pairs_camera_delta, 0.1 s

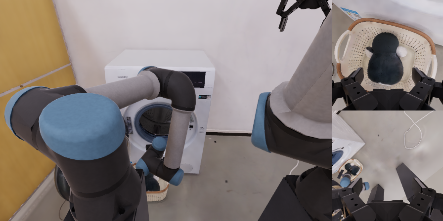R 392 -235 477, 1 84 54, 71 38 -60, 85. L -88 363 1037, -19 68 71, 96 -4 29, 85. Camera 1114, 0 -85 -52

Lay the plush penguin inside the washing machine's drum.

R: position x=+0 y=+0 z=+0 | L: position x=-4 y=+22 z=+13 rotation rx=+0.0 ry=-0.9 rz=-0.5
